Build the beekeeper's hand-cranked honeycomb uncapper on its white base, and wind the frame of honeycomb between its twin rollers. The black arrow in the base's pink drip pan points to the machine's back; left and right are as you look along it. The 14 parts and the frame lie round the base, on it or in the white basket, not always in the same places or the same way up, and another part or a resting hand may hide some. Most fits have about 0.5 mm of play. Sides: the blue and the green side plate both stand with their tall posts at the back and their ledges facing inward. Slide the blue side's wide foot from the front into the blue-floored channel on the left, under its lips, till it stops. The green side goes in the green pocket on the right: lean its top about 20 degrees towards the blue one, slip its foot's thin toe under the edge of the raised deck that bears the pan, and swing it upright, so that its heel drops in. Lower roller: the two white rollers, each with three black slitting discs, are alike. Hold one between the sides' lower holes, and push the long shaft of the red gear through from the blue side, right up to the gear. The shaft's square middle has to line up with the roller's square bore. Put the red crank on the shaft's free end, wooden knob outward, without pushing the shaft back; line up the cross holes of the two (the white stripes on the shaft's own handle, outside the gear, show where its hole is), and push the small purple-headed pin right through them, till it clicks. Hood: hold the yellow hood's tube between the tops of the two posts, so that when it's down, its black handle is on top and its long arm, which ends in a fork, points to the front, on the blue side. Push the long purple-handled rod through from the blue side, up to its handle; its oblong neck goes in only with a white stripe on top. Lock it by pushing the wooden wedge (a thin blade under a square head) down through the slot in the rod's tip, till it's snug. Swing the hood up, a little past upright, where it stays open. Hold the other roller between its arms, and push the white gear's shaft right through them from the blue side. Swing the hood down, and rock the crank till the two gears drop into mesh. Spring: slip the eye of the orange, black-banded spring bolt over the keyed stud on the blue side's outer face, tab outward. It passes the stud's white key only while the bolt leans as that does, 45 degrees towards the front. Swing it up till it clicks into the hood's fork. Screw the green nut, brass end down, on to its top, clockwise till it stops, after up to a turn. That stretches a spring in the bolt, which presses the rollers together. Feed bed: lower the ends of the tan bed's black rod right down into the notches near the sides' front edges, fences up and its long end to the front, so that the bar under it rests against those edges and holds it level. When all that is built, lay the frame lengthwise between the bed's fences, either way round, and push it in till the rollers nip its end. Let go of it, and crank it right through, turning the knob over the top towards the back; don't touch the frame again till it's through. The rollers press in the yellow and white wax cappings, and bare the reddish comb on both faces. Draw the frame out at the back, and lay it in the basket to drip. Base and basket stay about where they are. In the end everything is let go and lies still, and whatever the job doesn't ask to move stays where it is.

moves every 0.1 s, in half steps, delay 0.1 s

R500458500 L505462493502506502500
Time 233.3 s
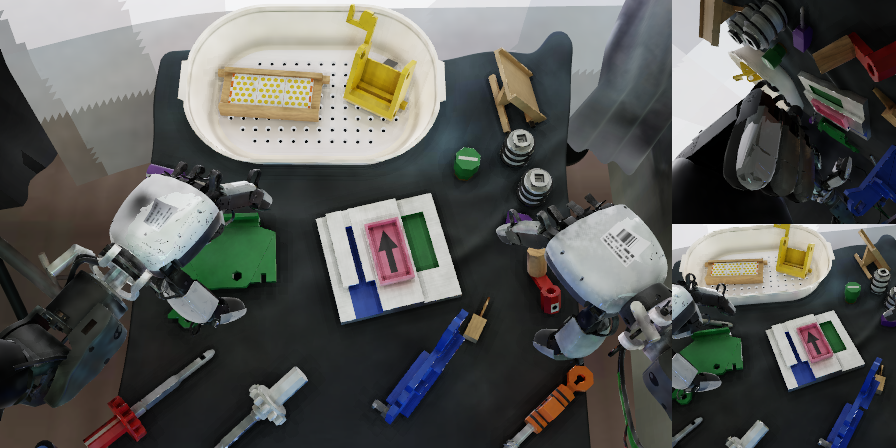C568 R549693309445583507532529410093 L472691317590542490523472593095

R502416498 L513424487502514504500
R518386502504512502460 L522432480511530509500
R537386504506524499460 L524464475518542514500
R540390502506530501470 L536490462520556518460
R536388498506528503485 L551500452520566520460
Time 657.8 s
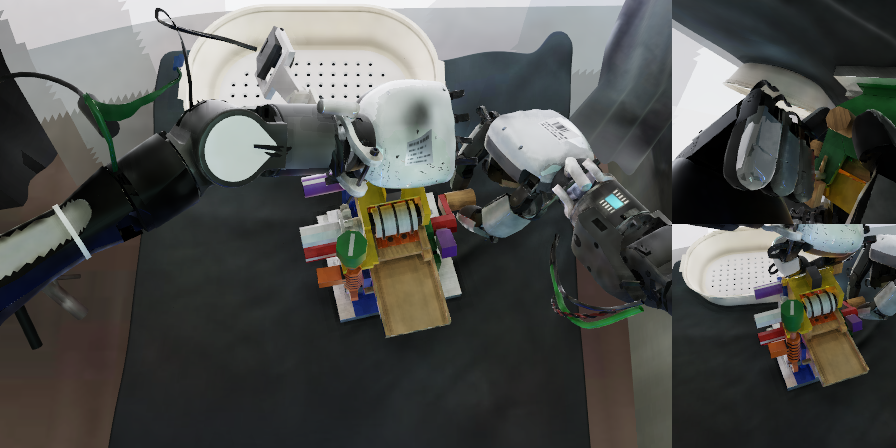C568 R532694334428569490519506402017 L510672335510598483597494525000

R506530465493496493490 L481548470487506513500
R506528463491496493490 L481548470489506513500
R506524461491496495490 L481548470489506513500
R504516463494498497490 L481548470487506513500
R503508475 L481548470487506513500
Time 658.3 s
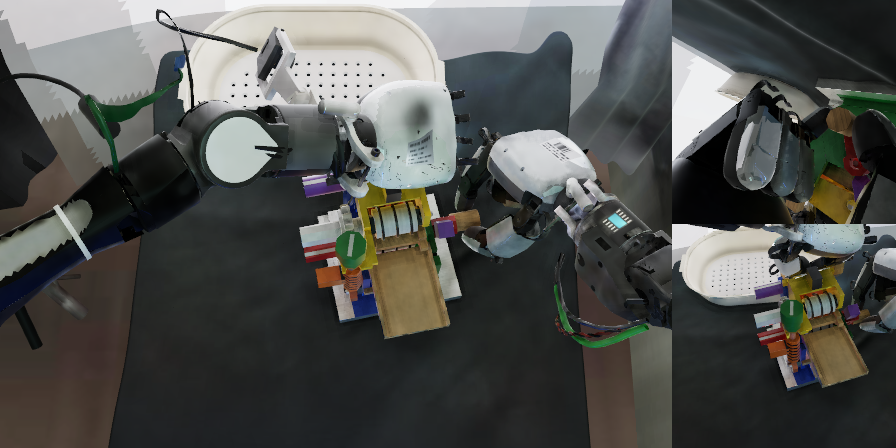C568 R534698328431571487520502402017 L510672335510598483597494525000

R502502480 L481548470487506513500
R504500477 L480548468487506511500
R503498475 L480548468487506511500
R502500482 L480548468487506513500
R502496486 L481548470487506513500
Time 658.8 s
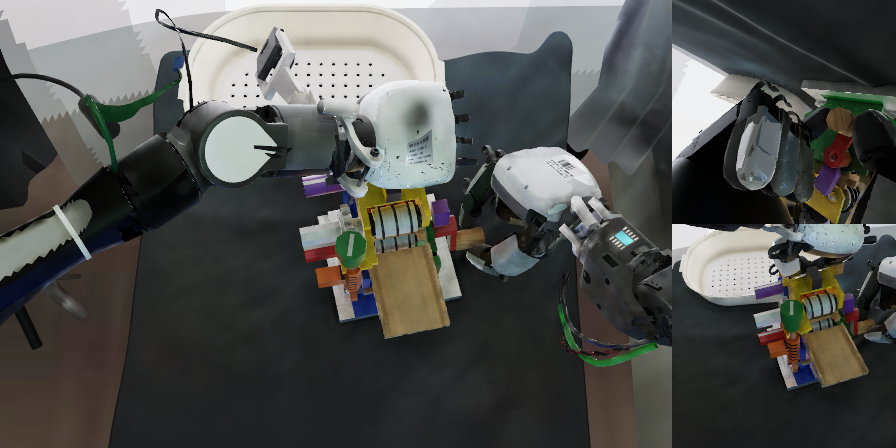C568 R535697324431571486521501402017 L510672335511598483597494525000

R502492484 L481548470487506513500
R504488481 L481548470487506513500
R503490488 L480548468487508513500
R503488490 L480548468487508513500
R503486490 L480548468487506513500
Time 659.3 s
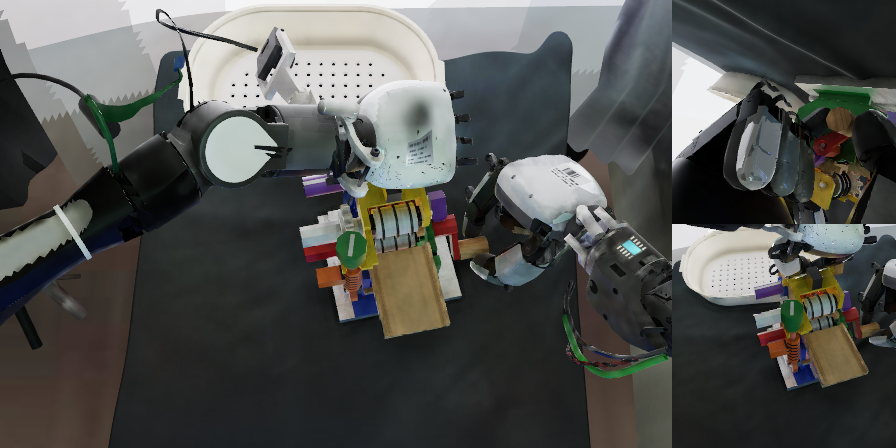C568 R535696321432572486521501402017 L510673335510598483597494524000

R503482490 L480548468487506513500
R503488494 L480548468487506513500
R502494498 L481548470487506513500
L481548470487506513500
L481548470487506513500
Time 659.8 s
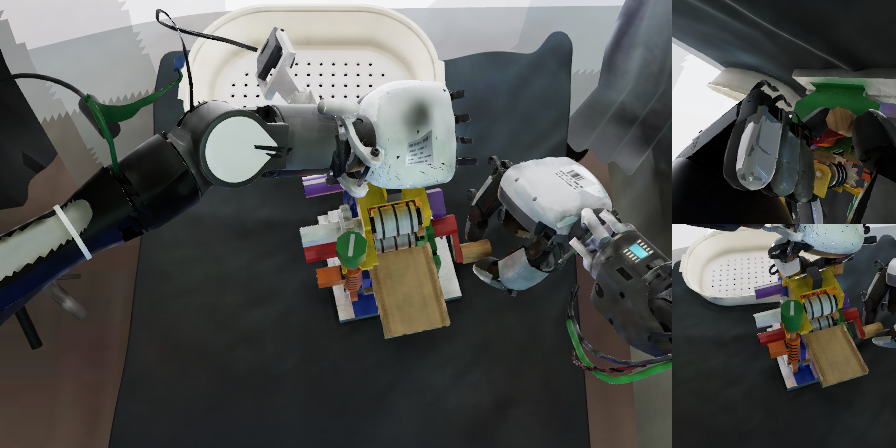C568 R536694319432572485521500402017 L510673335511598483597494525000

L480548468487506513500
L480546468487506513500
L480546468487506513500
L481548470487506513500
L481548470487508513500
R500498500500500500527 L486530477487506513500
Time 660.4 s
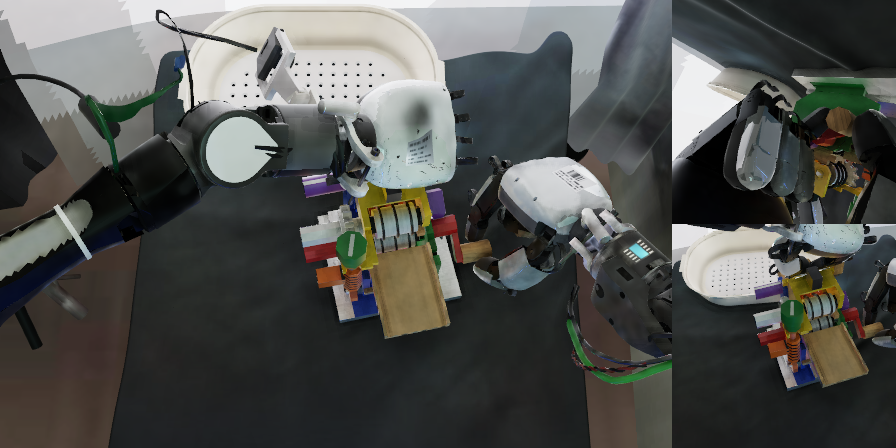C568 R536694319432571485521500402017 L510673335510598483597494525000

R500498500500500500527 L492516483487506513500
R500500500500500500520 L492516483489508511500
R500506496498498500512 L495506488491506509500
R497508494498498498508 L499496494493504507500
R498506496500498498506 L502490498494504505500
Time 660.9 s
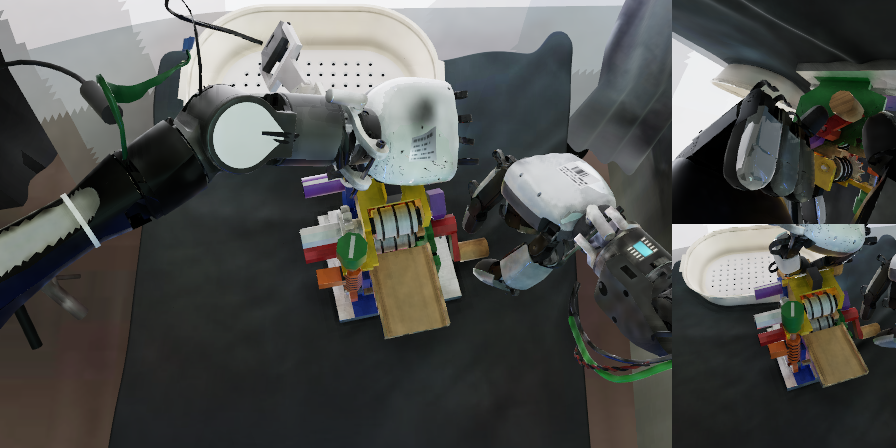C568 R536692320431571487521502402033 L510673335505597478597500523000

R498502498498500500506 L504490500
R498502498500500500505 L504486500
R500502498500500500505 L502482498
L502480498
L500478500
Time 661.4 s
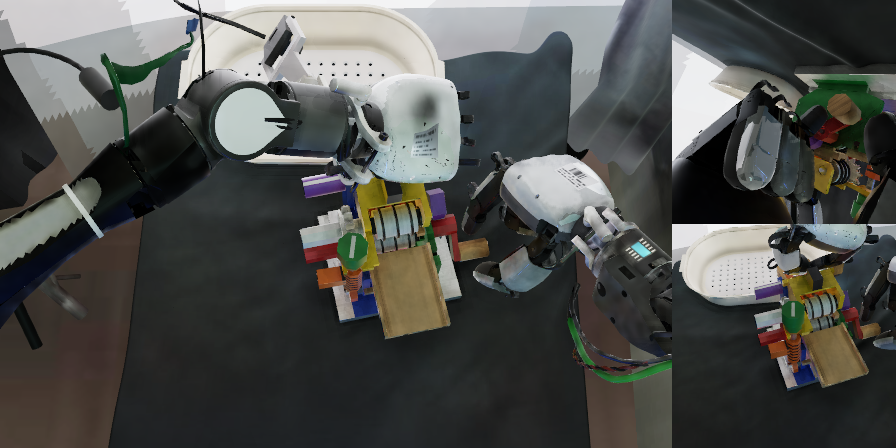C568 R536693319431571486521501402034 L510671334503597475598502521000

L500480500
L500486500
L502492502
L502494500
L502494502
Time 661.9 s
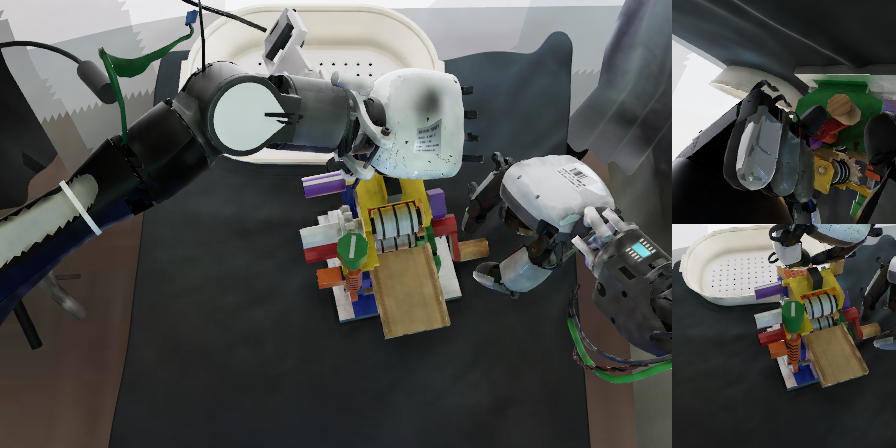C568 R536693319431571486521501402034 L510669334503597475598502521000

L500494502
L500496502
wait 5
R528468503504500498500 L498468516496500498500
R555436504506502497500 L494438535494500497500
R566426499517506490500 L490464557491498493540
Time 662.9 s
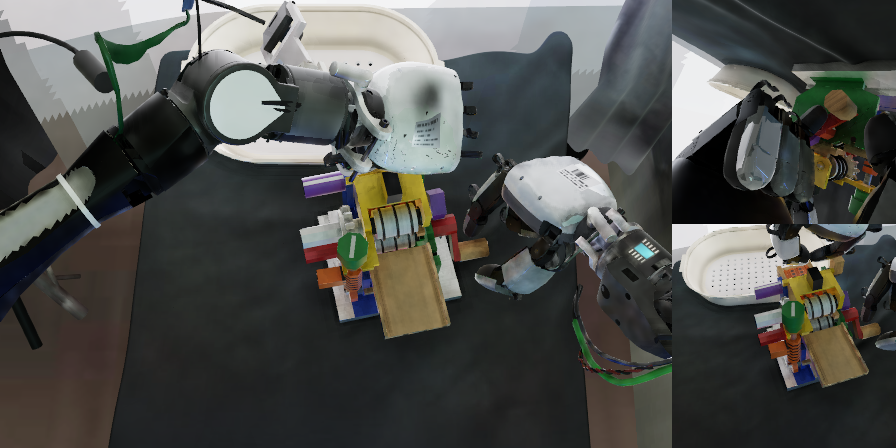C568 R538688318431570485522501402034 L509663337503596473598502520000

R559430492525510485500 L487512564487498493540
R538440478521510492500 L484546554483498496540
R529440473521508494500 L490562537486498498540
R532442477523508491500 L496568521490498497540
R532448479519508492500 L499566510492500499538
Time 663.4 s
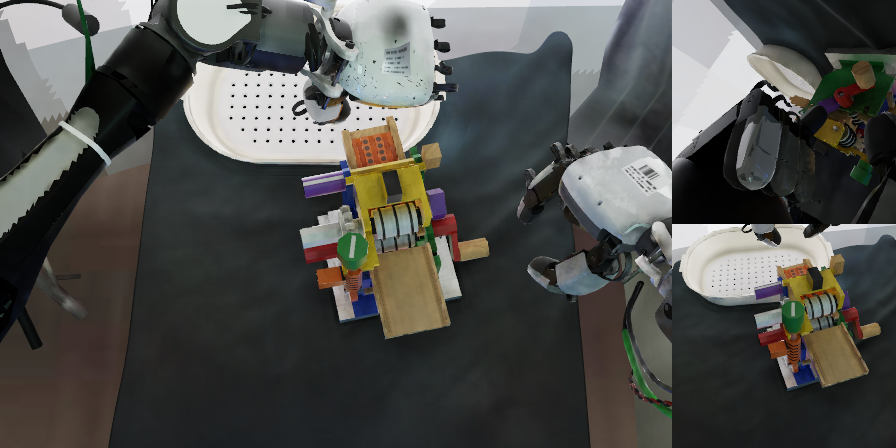C568 R548674315439579505517519403034 L506670349509594467598499521047

R523464486512506495500 L500546504494500501527
R519470488512504495500 L502522502496498500518
R517472488512504495500 L502508500498500500511
R517474488510504495500 L502504498500500500508
R515478490508504497500 L502502498500500500506
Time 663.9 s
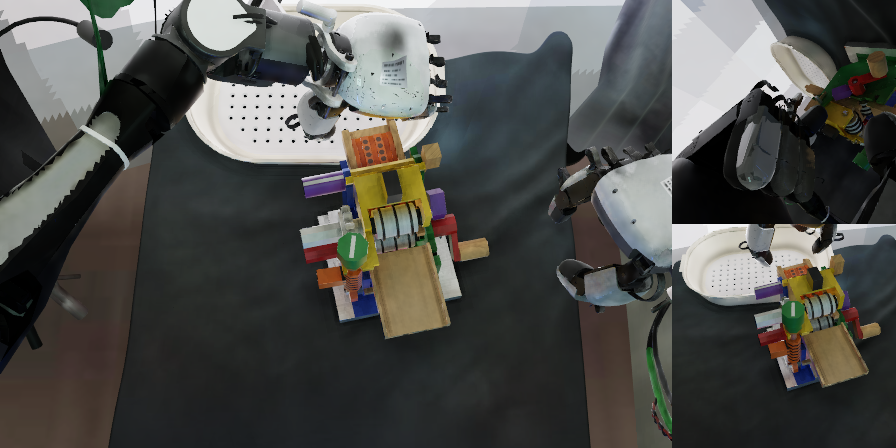C568 R552667312443581514515528405034 L506675350508593464598499521069

R513482493508502497500 L500502500500500500505
R512484495508502497500 L500504500500500500505
R512486495506502495500 L500502500500500500505
R511486493506502495500 L500502498498500500505
R509486493506502497500
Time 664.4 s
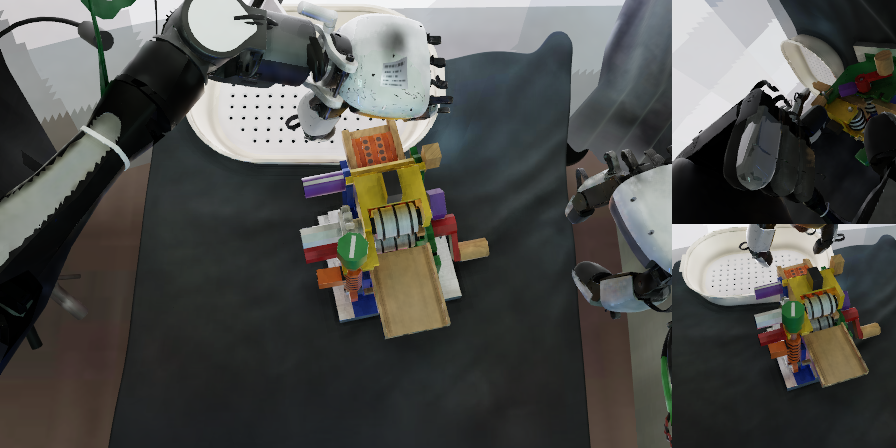C568 R555664310445581519514532406034 L506675350508593464598499521070

R508492497
R506496499
hold
hold
hold
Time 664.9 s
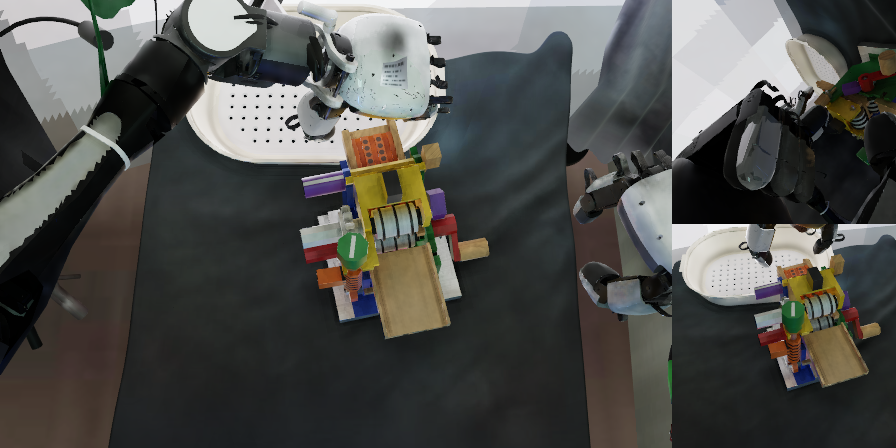C568 R556663310446581521514534407034 L506676350508593464598499521071

hold
L500512498
L500522496
L498528496502498500500
L498522496
L500514496
L502512496
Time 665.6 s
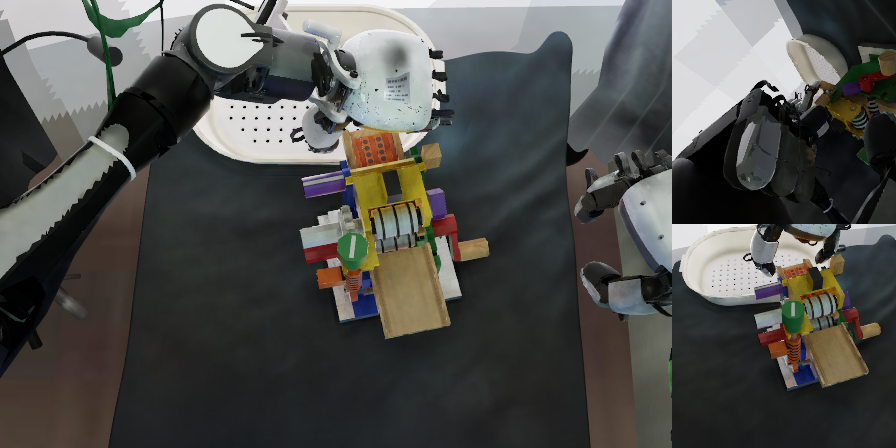C568 R556662310446581522514534407034 L507681348509593464598499521071

L502512498
L502514496
L502512498
L502508498500502500460
L500502500500502500460
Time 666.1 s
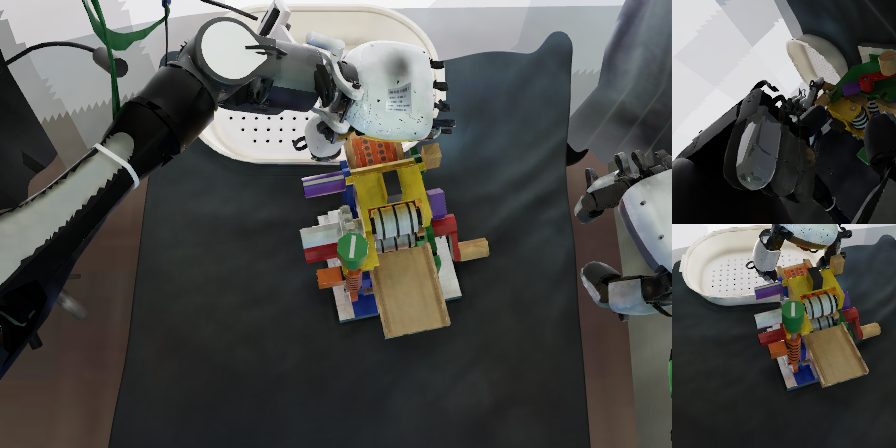C568 R556662310446581522514534407034 L507683347509593464598499521067

L500500500500500500460
L498500502500500500460
L498500502500500500460
L498500502500500500460
hold
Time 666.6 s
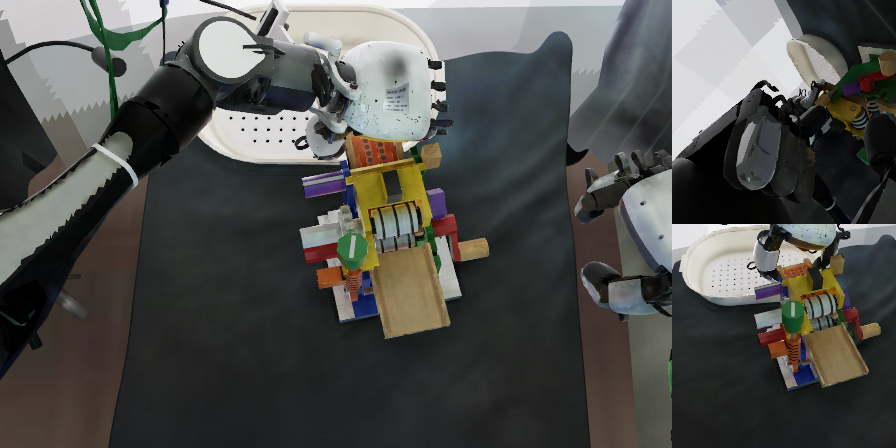C568 R556662310446581522514534407034 L507683348509593464598499521059

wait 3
L497496508
L494494519
L496496523
L497498525
L493486531512498503490
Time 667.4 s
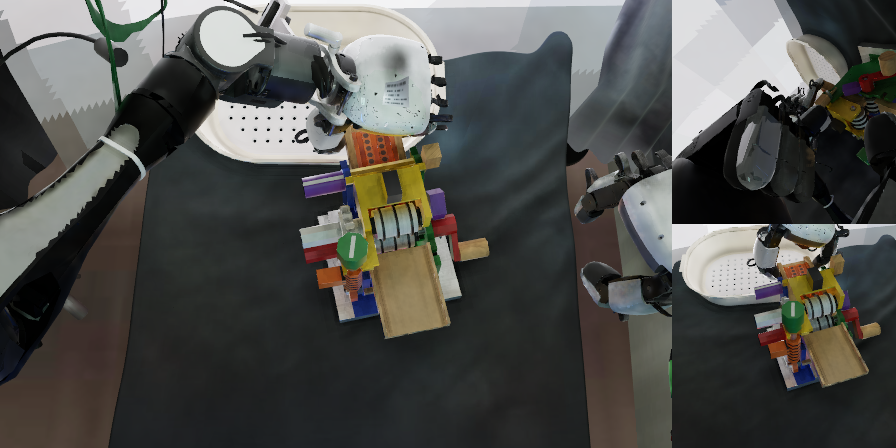C568 R556662310446581522514534407034 L506683351508593464598499520059

L492476537525498503490
L492466539531498505490
L490464537531498505490
L492474539520498502490
L494486539508498499490
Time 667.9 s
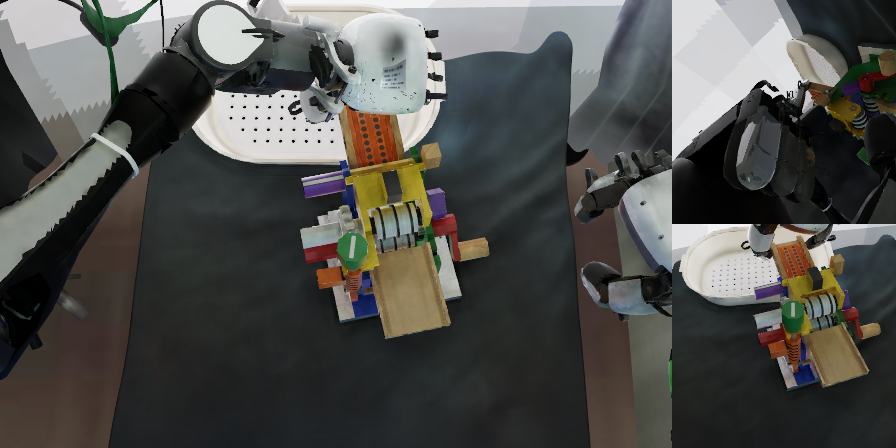C568 R556662310446581522514534407034 L505678359504599484598499520059

L498494534
L499494528
L502496520
L504494518
L506494515
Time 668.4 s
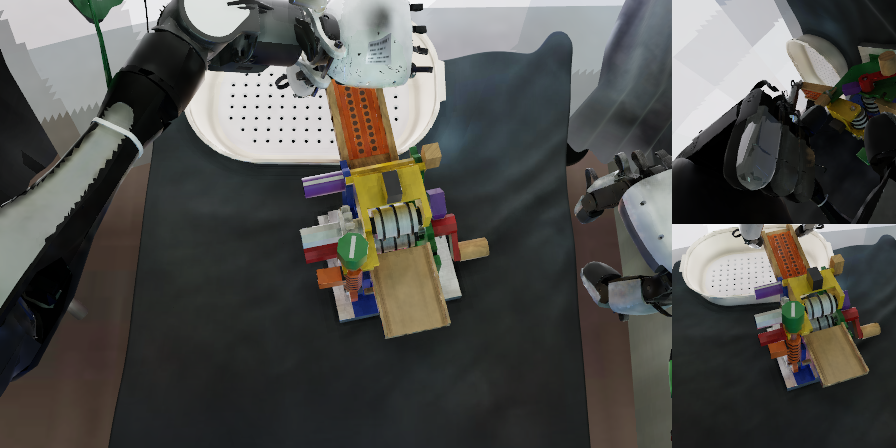C568 R556662310446581522514534407034 L501678366504599485598500522059

L507494513
L505494513
L505494512
L507492505
L508492501
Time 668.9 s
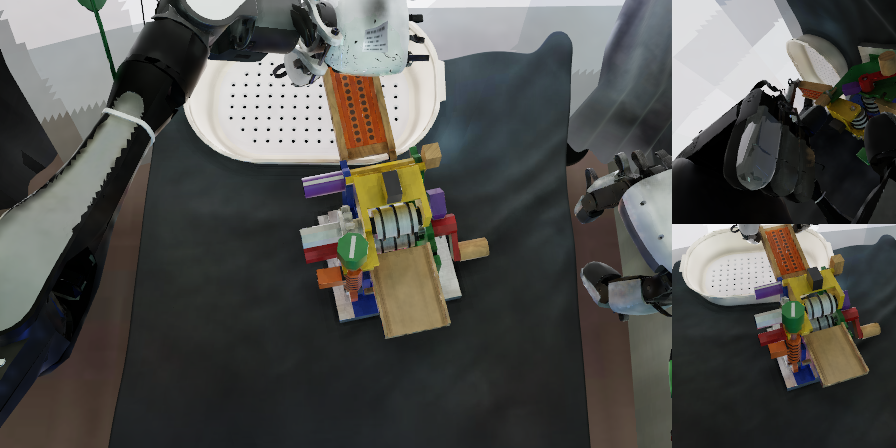C568 R556662310446581522514534407034 L501678369504599485598499522059

L508494499
L508494499
L506494499
L506494501
L504496502
